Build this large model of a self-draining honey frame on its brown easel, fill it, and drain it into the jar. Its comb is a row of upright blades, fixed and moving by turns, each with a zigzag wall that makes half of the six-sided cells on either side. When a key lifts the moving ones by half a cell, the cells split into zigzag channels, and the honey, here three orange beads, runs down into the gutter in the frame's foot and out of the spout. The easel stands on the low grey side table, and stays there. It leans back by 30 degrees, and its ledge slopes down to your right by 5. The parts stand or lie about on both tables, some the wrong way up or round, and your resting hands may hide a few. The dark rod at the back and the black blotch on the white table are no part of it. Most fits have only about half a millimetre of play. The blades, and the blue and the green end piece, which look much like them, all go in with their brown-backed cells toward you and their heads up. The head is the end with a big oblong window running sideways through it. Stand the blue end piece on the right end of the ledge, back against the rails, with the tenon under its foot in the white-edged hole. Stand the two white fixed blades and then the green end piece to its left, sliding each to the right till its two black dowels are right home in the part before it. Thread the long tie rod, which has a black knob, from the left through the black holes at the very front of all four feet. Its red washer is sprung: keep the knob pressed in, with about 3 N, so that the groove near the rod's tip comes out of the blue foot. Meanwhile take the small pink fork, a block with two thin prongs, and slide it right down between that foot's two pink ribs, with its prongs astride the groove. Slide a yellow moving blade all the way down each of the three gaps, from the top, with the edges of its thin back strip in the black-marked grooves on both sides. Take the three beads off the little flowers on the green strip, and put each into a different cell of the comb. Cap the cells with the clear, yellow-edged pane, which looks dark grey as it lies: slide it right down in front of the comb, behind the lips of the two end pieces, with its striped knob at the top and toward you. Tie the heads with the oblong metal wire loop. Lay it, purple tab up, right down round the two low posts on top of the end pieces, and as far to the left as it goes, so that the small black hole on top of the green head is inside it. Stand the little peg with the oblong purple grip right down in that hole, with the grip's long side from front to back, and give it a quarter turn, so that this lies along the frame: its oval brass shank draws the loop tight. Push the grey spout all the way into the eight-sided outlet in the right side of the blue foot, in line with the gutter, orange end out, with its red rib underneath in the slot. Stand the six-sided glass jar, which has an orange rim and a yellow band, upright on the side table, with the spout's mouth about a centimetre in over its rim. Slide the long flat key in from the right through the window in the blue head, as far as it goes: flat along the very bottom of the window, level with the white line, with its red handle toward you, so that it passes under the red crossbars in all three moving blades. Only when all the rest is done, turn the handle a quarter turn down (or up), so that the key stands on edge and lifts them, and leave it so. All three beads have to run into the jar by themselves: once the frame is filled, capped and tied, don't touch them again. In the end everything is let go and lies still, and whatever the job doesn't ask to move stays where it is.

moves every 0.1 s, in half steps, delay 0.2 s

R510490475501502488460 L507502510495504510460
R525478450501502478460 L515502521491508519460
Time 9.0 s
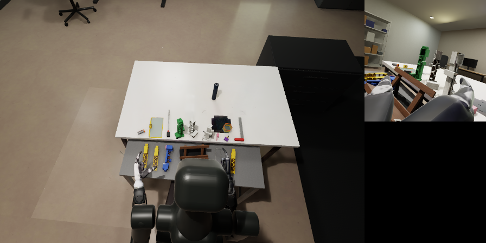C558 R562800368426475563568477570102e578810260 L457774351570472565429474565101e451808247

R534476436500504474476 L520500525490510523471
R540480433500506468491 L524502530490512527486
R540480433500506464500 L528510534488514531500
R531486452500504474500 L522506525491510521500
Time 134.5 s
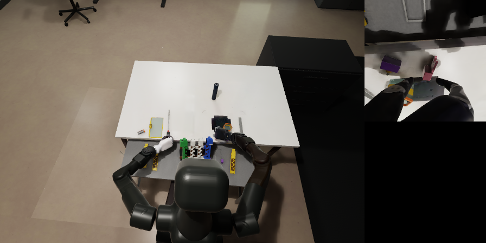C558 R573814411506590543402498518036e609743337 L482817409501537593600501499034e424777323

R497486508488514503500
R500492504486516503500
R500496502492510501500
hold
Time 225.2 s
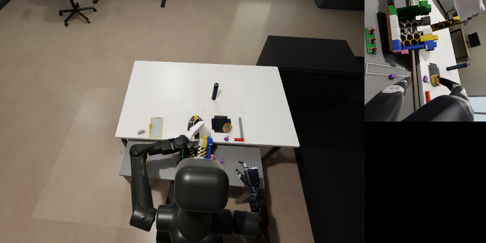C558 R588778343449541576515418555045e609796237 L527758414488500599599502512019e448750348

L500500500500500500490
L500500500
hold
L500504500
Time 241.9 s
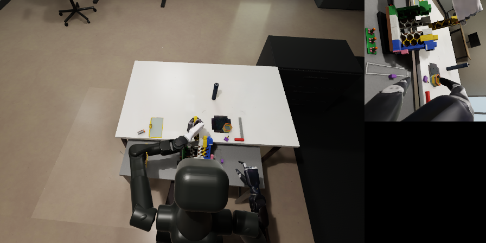C558 R588778343449541576515418555046e609796237 L527761412489502599599504510019e447750348

L506512500499502508490
L506512500499502508490
L506512500500502506490
L504512500500502506490
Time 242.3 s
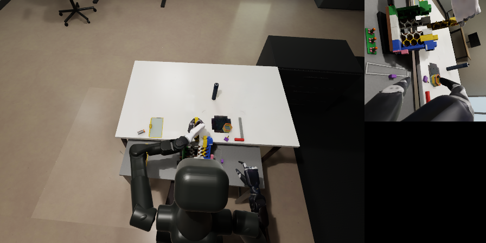C558 R588778343449541576515418555046e609796237 L529762411492502600599508508019e448750349

L504512498498502506490
L502510500
L500506502
L498504502
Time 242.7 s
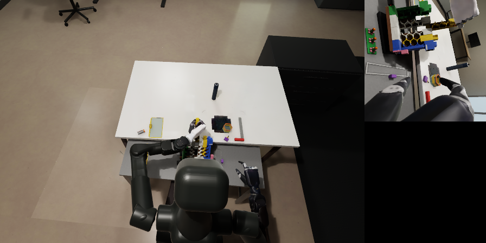C558 R588778343449541576515418555046e609796237 L530763411493502600599510507019e449749349

L498504500
L498504500
L496504500
L498504500
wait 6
L498504498
L498510494
L499512492
L501512492
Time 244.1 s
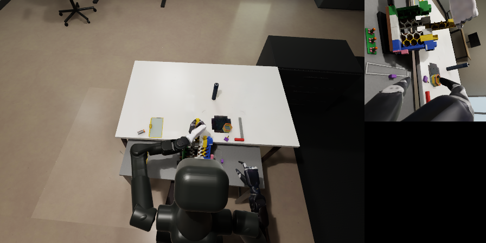C558 R588778343449541576515418555046e609796237 L530764411493503600599511507019e449750349

L499514492502500498490
L499512492
L499516492
L499518492498500502490
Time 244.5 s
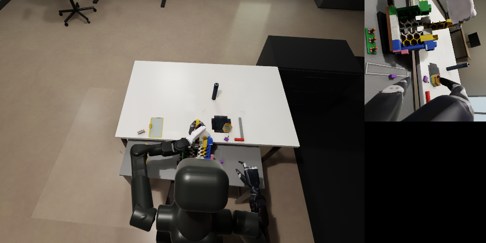C558 R588778343449541576515418555046e609796237 L530766409493501600599511507019e449751348

L499518492
L499522490
L499528488
L499530488498502500490
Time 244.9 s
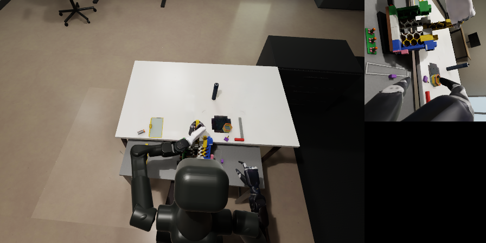C558 R588778343449541576515418555046e609796237 L530766409492500600599510508019e448752348

L501534486
L499536484494504504490
L500500500500500500490
L500500500
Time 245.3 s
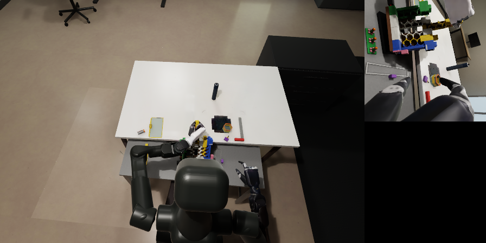C558 R588778343449541576515418555046e609796237 L529767408492498600599509508019e448753348

hold
hold
L500502498
L500508494
L499510492
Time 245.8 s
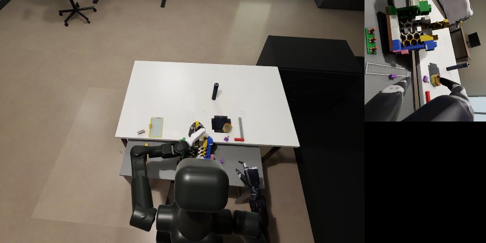C558 R588778343449541576515418555046e609796237 L530767408493499600599510508019e448753348

L499516490
L501520490498502500490
L501522490496504502490
L501522488
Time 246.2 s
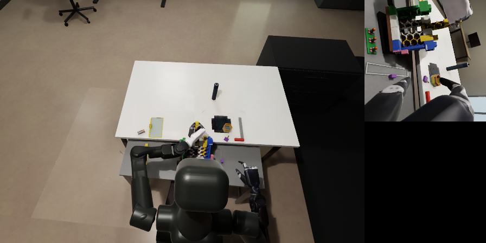C558 R588778343449541576515418555046e609796237 L529768407492498600599509508019e448754347

L501522488502502502490
L501522488
L499522490500500498490
L499516492
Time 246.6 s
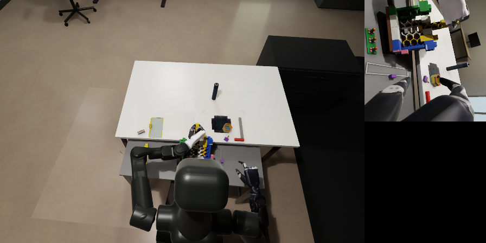C558 R588778343449541576515418555046e609796237 L530772405493498600599510507019e448756347

L499518492496500500490
L497520488492502505490
L497522486494502504490
L497520488
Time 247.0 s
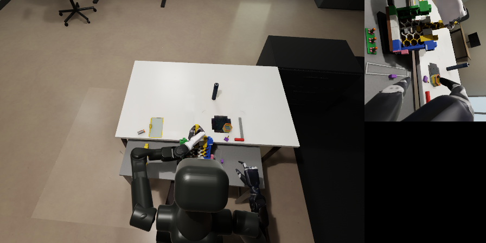C558 R588778343449541576515418555046e609796237 L530773404493498600599510507019e448757346

L499520492502500500490
L499520492506498498490
L499520492
L500520494496498498490
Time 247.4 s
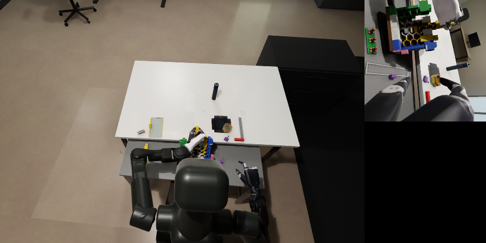C558 R588778343449541576515418555046e609796237 L530775403494496600599510507019e448759346

L500518494494500500490
L499520492494502504490
L499524490494504506490
L499526488496504504490
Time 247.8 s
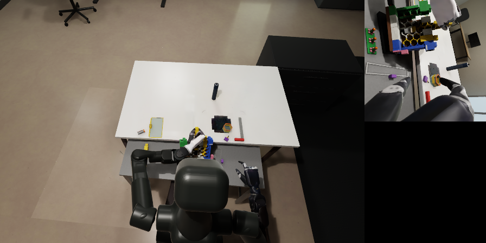C558 R588778343449541576515418555046e609796237 L530776402493496600599510507019e448760345

L499526488498502500490
L499524488e497530486
L499524488500500498490e499530486
L499522490
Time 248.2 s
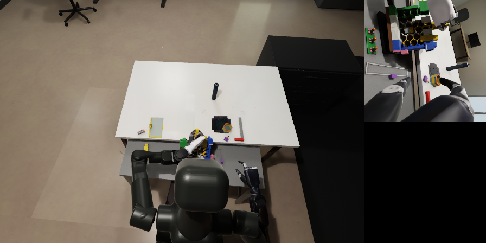C558 R588778343449541576515418555046e609796237 L530780400494497600599511506019e448762344

L499518492
L499518492
L497520492
L495524492494500504490
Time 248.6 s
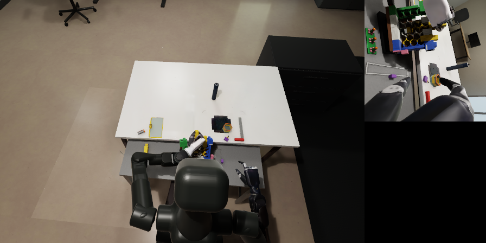C558 R588778343449541576515418555046e609796237 L530782399495496600599510506019e448765343

L495528490491502509490
L497524490492502507490
L497526492498500502490
L499530492504500498490
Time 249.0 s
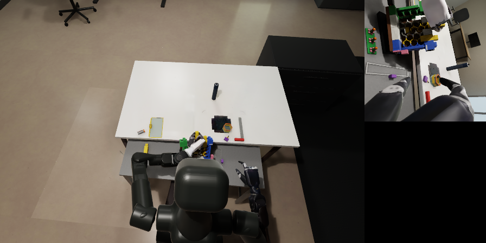C558 R588778343449541576515418555046e609796237 L530783399495497600599512506019e448766342

L501532492
L498524496e503526486
L500500500500500500490
hold
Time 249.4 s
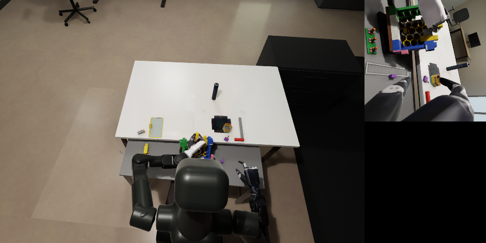C558 R588778343449541576515418555046e609796237 L530785397495494600599510505019e448768341

hold
hold
L500508498
L500514496
L497516492
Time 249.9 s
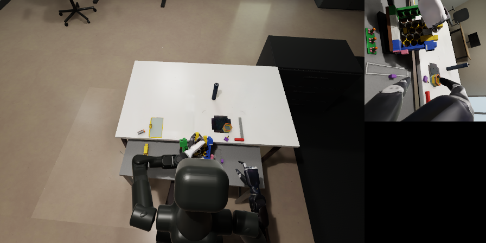C558 R588778343449541576515418555047e609796237 L530785397495494600599511505019e448769341

L497520490496502504490
L497516492496502506490
L500514494
L500510498
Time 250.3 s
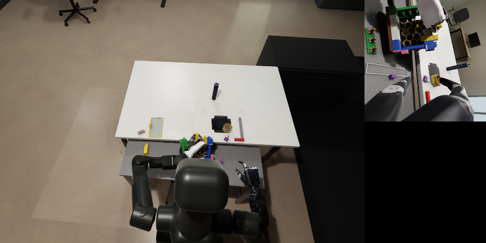C558 R588778343449541576515418555047e609796237 L530787397496494600599512505019e448770340

L498508498
L500508496
L500508496
L498508498
L498508498
L498506498
L500506498
L500500500
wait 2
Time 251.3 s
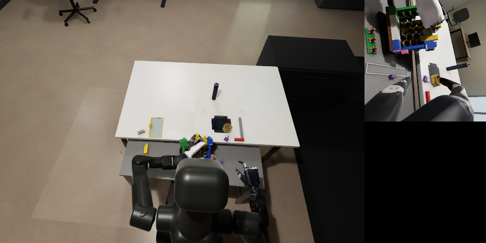C558 R588778343449541576515418555047e609796237 L530787396496495600599512504019e448770340

hold
hold
L500500500502500500515
L500500500502500500515
L500500500502500500510
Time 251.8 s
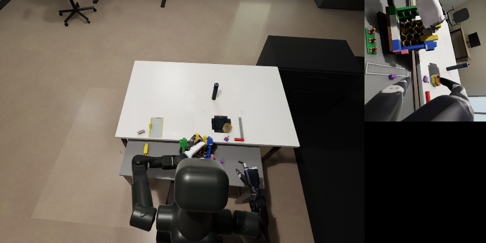C558 R588778343449541576515418555047e609796237 L530787396496495600599513504019e448769341

hold
hold
hold
hold
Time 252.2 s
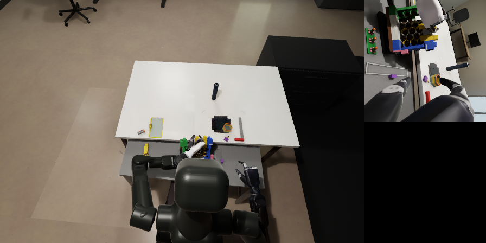C558 R588778343449541576515418555047e609796237 L530787396496495600599513504022e447769341

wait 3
L499490486
L500480472
L491480457498500498500
L480482447496502496500
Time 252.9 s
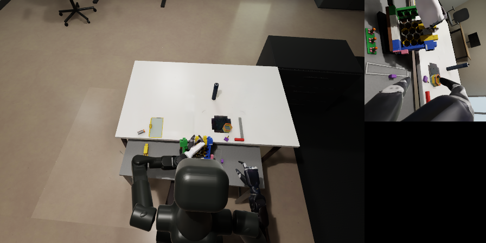C558 R588778343449541576515418555047e609796237 L530786394495494600599514505023e446769340

L456500449492502497518
L437522456488500499517
L423540463486498501508
L419548465484498503500
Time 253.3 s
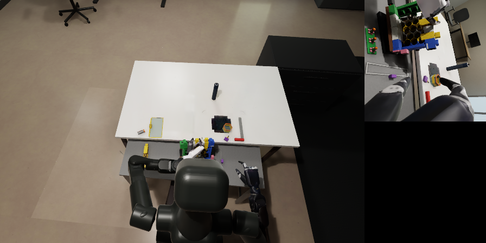C558 R588778343449541576515418555047e609796237 L526782385498496600600509502038e440769338

L430518473490500495500
L434506476493502492500
L453500485496500494500
L451506487496500496500
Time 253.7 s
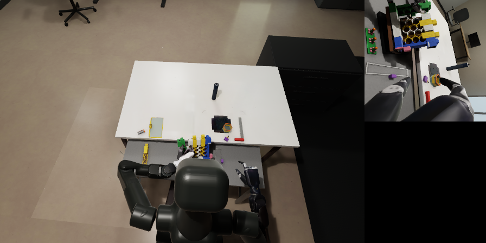C558 R588778343449541576515418555047e609796237 L511792378498507600599512501039e427769331

L447504486495502492500
L433512485494500494500
L449504491e455502455
L451504493496500496500e459504453
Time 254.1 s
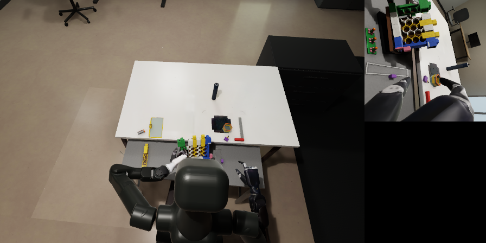C558 R588778343449541576515418555047e609796237 L500797375499513599599510500039e418768324

L443508494493500492500
L429516495494498494500
L446508502496496496500
L448510504496498496500e469504452
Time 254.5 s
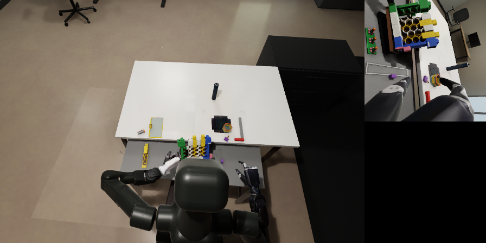C558 R588778343449541576515418555047e609796237 L490802372501519598600509497039e409768315

L444512502496500494500e468506444
L426522501494496494500
L446512504496498496500
L451508509498498496500
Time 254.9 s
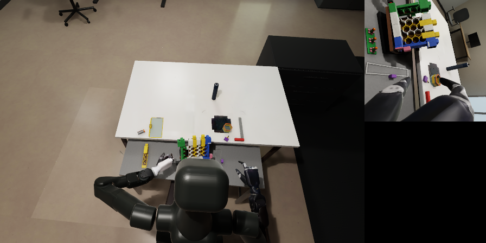C558 R588778343449541576515418555047e609796237 L480808370502525597600507496039e403767307

L447510512498500494500e483506457
L435518512496500496500e483510451
L447514510496496496500
L451514511498496496500
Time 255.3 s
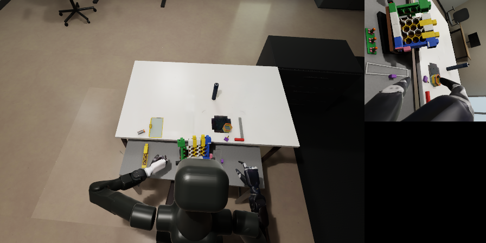C558 R588778343449541576515418555047e609796237 L469813370504530595600505494039e400766301

L449514517498500494500
L435520522496498496500e498514474
L453508521e502520472
L455512521498496496500
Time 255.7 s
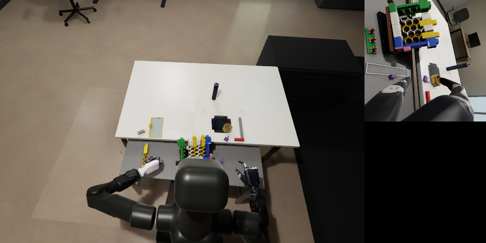C558 R588778343449541576515418555047e609796237 L459820371505536593600504493039e398768296

L455522523496502494500
L446520532498500496500e514526497
L462504531e516530493
L478502534504496496500
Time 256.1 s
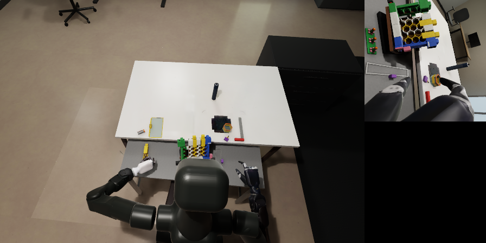C558 R588778343449541576515418555047e609796237 L448827373505542591600503493039e399771293

L486508531
L488504537502500498500
L493492539e523526512
L494488536506500496500e522526506
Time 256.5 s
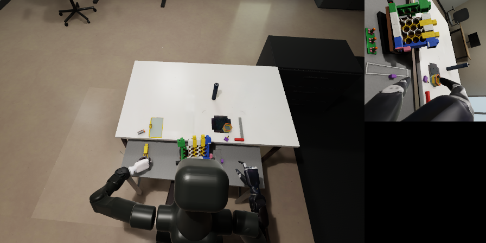C558 R588778343449541576515418555047e609796237 L443832375505544590600502494039e402776294

L496488530506498496500
L497494522
L498492524
L498490526
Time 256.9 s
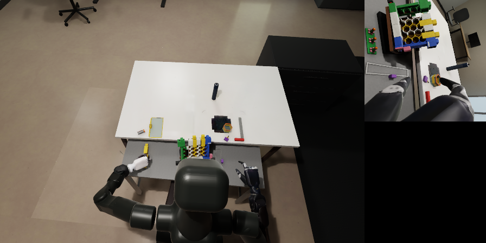C558 R588778343449541576515418555047e609796237 L441834378505545589600500495039e405779295

L500486526506502498500e517514511
L504482524506502498500e513512507
L503480520506498498500
L505482516506500500500
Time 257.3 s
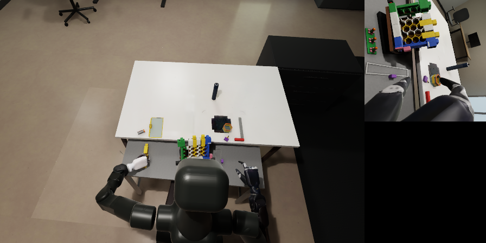C558 R588778343449541576515418555047e609796237 L440835380505545589600500494039e407780296

L503480516506500500500
L503480516506500500500
L503482516508500499500
L503486512
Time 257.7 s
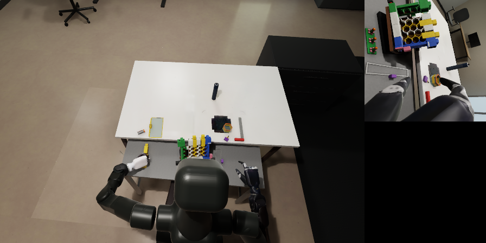C558 R588778343449541576515418555047e609796237 L440834381505545589600500494039e408781297

L503490508
L500494504
L500496502
hold
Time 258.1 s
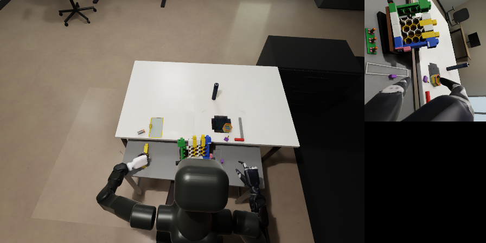C558 R588778343449541576515418555047e609796237 L440833382505544590600500494039e408781297

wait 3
L501506508
L501510514
L505508516
L507506512
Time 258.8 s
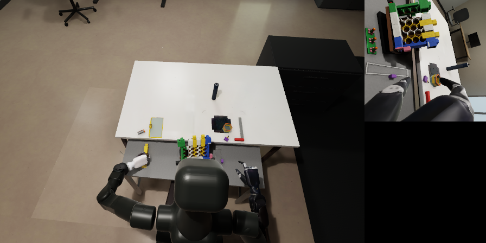C558 R588778343449541576515418555047e609796237 L440834383505543590600500495039e409782298

L507506510
L505508510
L505508512
L505504508
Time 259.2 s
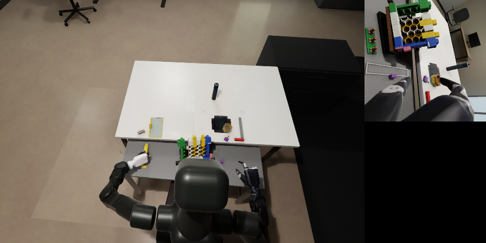C558 R588778343449541576515418555047e609796237 L440835386505543590600500495039e411782300

L506502502
L504502498
L502502498498502500460
L502502498498502500460
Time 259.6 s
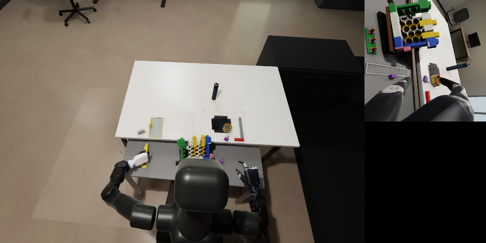C558 R588778343449541576515418555047e609796237 L441835387505543590600500495039e412783302

L502502498498502500484e506508498
L500500500500502500483e506508496
L500500500500498498483
hold
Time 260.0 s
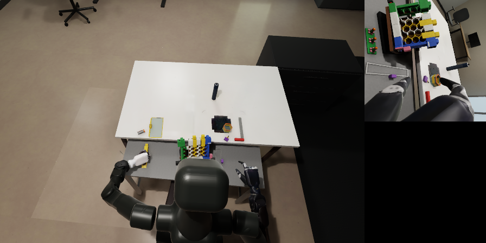C558 R588778343449541576515418555047e609796237 L441835387506543590600501493023e412783302

hold
hold
hold
hold
